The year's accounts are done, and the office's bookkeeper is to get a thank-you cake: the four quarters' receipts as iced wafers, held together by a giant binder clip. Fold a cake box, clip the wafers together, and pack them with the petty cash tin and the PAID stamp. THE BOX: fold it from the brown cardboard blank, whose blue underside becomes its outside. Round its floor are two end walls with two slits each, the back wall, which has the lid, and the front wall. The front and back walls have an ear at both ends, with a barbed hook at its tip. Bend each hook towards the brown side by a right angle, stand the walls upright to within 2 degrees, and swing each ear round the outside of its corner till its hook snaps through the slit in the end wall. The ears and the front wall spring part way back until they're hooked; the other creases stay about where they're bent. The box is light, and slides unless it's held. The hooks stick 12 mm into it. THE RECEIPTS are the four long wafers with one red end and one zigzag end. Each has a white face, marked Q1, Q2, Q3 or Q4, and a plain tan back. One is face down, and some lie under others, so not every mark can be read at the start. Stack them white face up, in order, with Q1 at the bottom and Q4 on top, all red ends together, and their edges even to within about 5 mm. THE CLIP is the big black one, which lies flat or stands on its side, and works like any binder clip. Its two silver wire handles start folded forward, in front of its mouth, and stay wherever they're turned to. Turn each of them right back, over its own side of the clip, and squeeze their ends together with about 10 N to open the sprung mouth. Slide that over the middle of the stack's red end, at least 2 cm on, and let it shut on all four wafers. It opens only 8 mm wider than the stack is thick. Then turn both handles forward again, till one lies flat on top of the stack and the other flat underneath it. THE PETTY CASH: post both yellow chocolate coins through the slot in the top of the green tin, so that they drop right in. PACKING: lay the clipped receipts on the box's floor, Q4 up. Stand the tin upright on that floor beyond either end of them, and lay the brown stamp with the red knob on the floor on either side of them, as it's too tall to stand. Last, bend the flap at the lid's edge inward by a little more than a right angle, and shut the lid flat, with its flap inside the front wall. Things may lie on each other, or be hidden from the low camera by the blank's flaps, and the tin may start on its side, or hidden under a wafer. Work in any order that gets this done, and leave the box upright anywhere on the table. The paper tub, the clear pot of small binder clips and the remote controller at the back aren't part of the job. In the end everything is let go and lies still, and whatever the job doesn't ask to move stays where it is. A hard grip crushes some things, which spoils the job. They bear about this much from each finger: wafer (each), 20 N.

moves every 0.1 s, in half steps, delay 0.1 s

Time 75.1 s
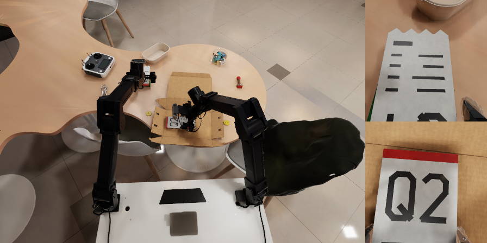C558 R498714384444583501501500600070 L443703456498563578600500502087

R506504506504502498518
R504502504502502498512
R504502502
hold
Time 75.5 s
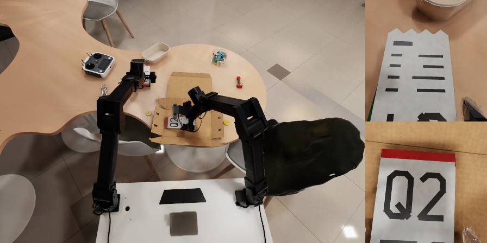C558 R498715384444583502502499600086 L443703456498563578600500502087

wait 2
R518476499
R536450501
R540440501
R550458500
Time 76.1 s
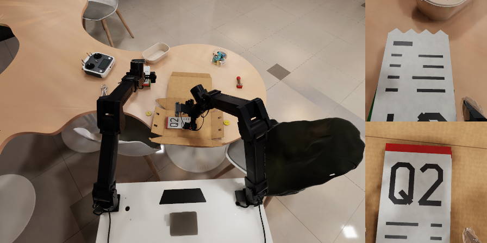C558 R504708386445584504504499600086 L443703456498563578600500502087

R563478494
R567488493
R570490497 L500500500500500500494
R568490497 L500500500500500500494
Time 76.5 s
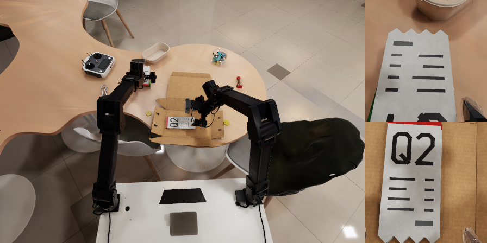C558 R517706386445584503505499600086 L443703456498563578600500502086

R563490492 L500500500500500500488
R539492493 L500500500500500500488
R531494492 L500500500500500500488
R527494492 L500502500500500500488
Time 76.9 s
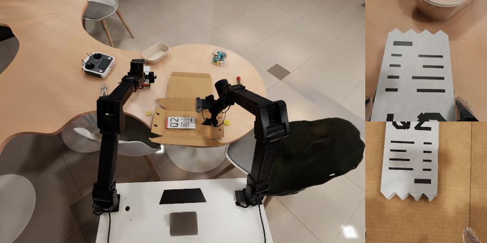C558 R527705386445584503504499600086 L443703456498563578600500502070

R528494494 L500502500500500500488
R524494496 L500502500500500500494
R517494493 L500502500500500500494
R511494493 L500500500500500498494
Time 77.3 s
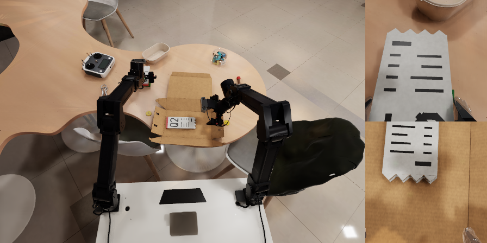C558 R533704386445584503504499600086 L443703456498563578600500502070

R511494493 L500502500500500500504
R511494493
R513494493
R508494495
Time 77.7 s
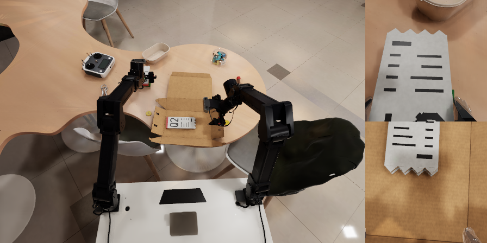C558 R535704386445584503503499600086 L443703456498563578600500502070

R502494494
R496494494
R494494494
R494494496
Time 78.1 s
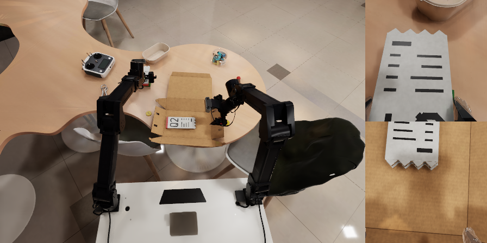C558 R536704386445584503504499600086 L443703456498563578600500502070

R494494494
R496496496
R498498498
hold
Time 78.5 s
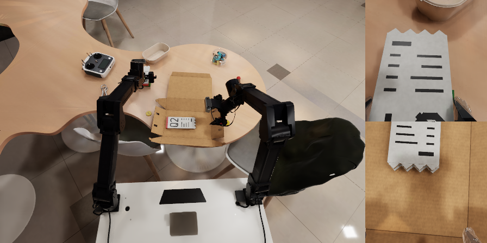C558 R536703386444583502503499600086 L443703456498563578600500502070

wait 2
L500494500
L500488500
L502456496
L505424492
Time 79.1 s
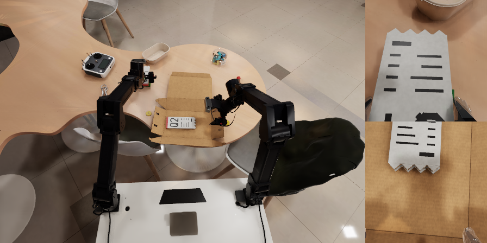C558 R536703386444583502503499600086 L442702456498564577600500502070

L516422471502516498500
L531438452504532498500
L531470460502530500500
L533486460504532500500
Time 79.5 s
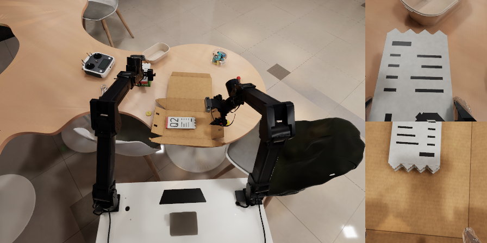C558 R536703386444583502503499600086 L446691448508564576599499490070

L536492448504536500500
L533486458504530500500
L537480461506532498500
L540486449506536500500
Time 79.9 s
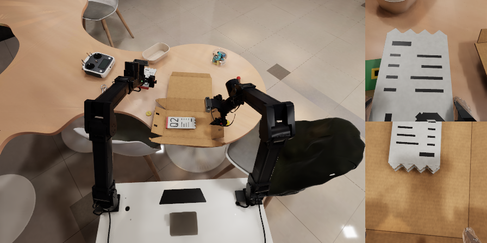C558 R536703386444583502503499600086 L451691439520564574596500474070

L537490457504532498500
L537488457504534498500
L540488447504538498500
L537490455504532498500
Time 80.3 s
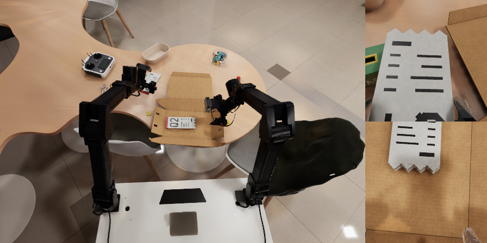C558 R536703386444583502503499600086 L457692429535565568589499454070

L537490453504534498500
L540492445504538498500
L537492453502534498500
L540492449502534498500
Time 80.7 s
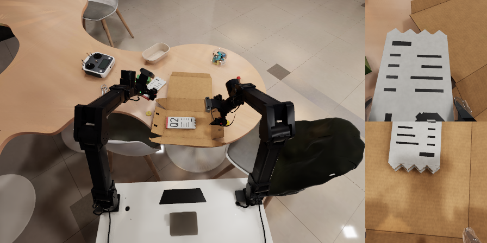C558 R536703386444583502503499600086 L462691420548564561579499438070

L543496437502538498500
L538496447500534498500
L540496445500536498500
L543496437500538498500
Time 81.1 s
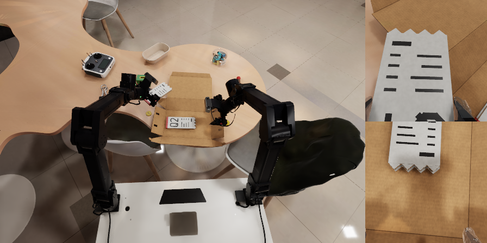C558 R536703386444583502503499600086 L468691411558564551566500425070

L538496445500532496500
L540502443500536496500
L541508435500540498500
L534506444498534498500
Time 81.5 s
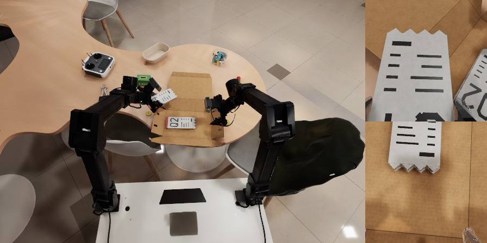C558 R536703386444583502503499600086 L473692401567564538550500413070

L536514442498536496500
L538524441498538496500
L532522448498532496500
L532530450498534494500
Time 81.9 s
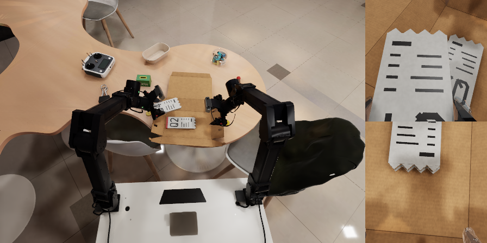C558 R536703386444583502503499600086 L479695391572564525532501405070

L529538454496534494500
L527542454494534496500
L520522467496522496500
L518514473498520494500
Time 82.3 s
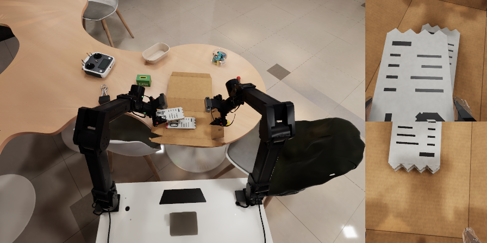C558 R536703386444583502503499600086 L482702385575565512516500401070

L518512475499518492500
L518516471494518494500
L518514473494516494500
L516512477494514494500
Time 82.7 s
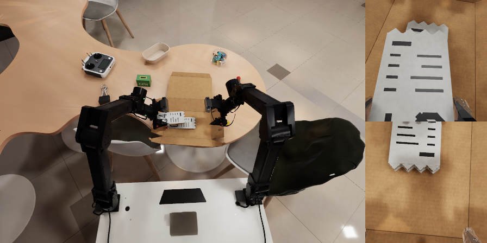C558 R536703386444583502503499600086 L484705382576565507508501400070

L516508479496514494500
L516506479494514494500
L515506481495512492500
L513506483495510492500
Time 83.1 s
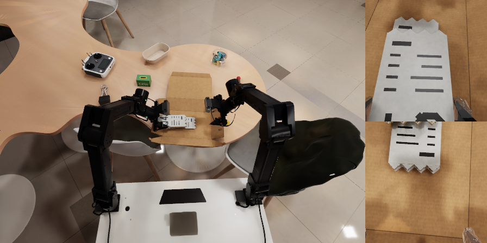C558 R536703386444583502503499600086 L485707381576565502502501400070

L511502485494508494500
L509498487494506494500
L509496489494504494500
L509496491494504494500
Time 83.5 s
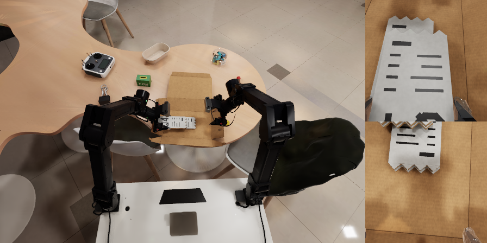C558 R536703386444583502503499600086 L485708380576565501500501400070

L509496491494504494500
L509496491494504494500
L507496492496502494500
L504498496
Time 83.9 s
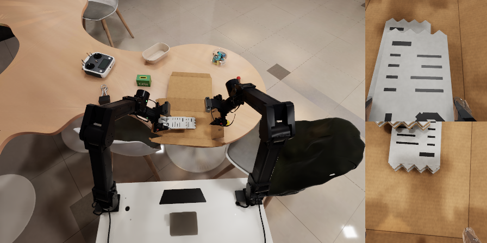C558 R536703386444583502503499600086 L486707379577563499499499400070

hold
hold
hold
L512502505
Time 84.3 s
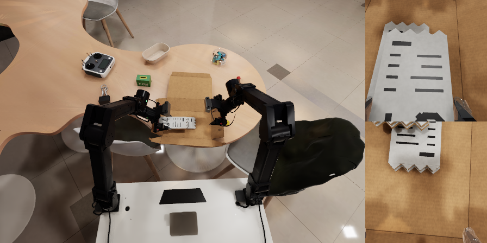C558 R536703386444583502503499600086 L486707379578563498499499400070

L523504510
L533504516
L533502518
L531504520
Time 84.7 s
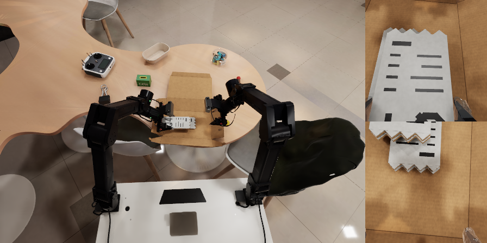C558 R536703386444583502503499600086 L492708380579562497498499400070

L529506520502500502500
L525512520
L519520517
L509520513
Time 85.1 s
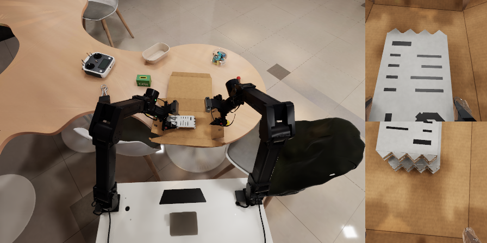C558 R536703386444583502503499600086 L497710382579561496496498400070

L501516510
L497508510
L497504508
L496504506
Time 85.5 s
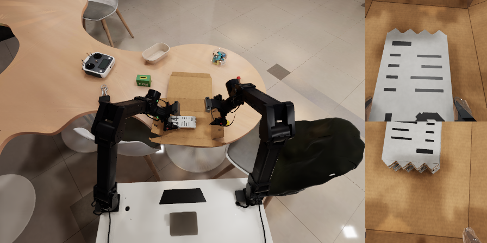C558 R536703386444583502503499600086 L498712383579561496496499400070

L496502506
L496502506502498504519
L496504506502498504519
L498502506502498502512
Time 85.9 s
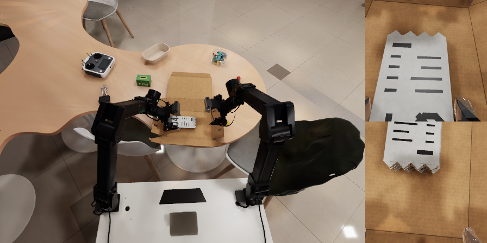C558 R536703386444583502503499600086 L498712383579562497497499400086

L498502504
hold
hold
L488474499
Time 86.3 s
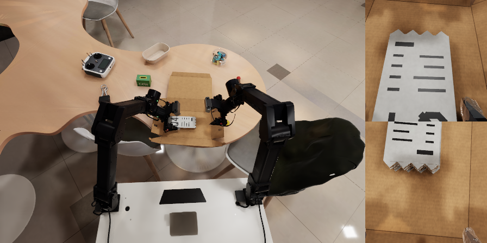C558 R536703386444583502503499600086 L498712384578562498497500400087

L480444499
L482440499
L470462524502484498500
L459488541498470498500
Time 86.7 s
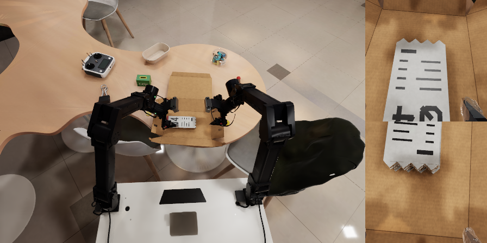C558 R536703386444583502503499600086 L494704385578562500500500400087

L452494559500458500500
L451490565502456498500
L451488567502456498500
L451488567502456498500
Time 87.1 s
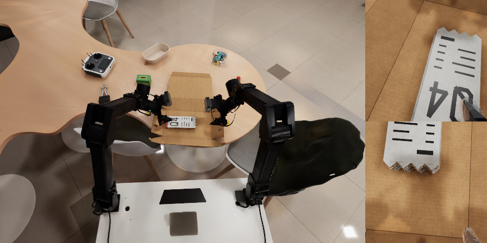C558 R536703386444583502503499600086 L485704396576562520526499403087

L449490567502456498500
L449490565502456498500
R472502498499500486500 L449488565502456498500
R444502496500500472500 L447488566502456498500
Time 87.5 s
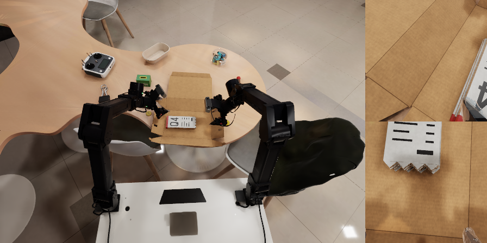C558 R535703386445584502502499600086 L476703407567562540552500414087

R428502493499500462500 L447490566504456498500
R436504495499504460500 L447490568504454498500
R442508496499506458500 L447492568504454498500
R442506496499506458500 L447490568502454498500
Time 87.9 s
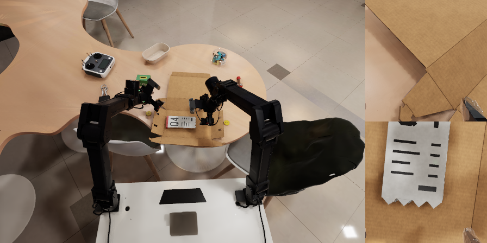C558 R520703385465594501500499600086 L466702418554561558573501432087

R440504496499506460500 L445490568502454498500
R442504494499506460500 L445490566504454498500
R444504494499506458500 L443490564504454498500
R444502494501506458500 L443490566504456498500
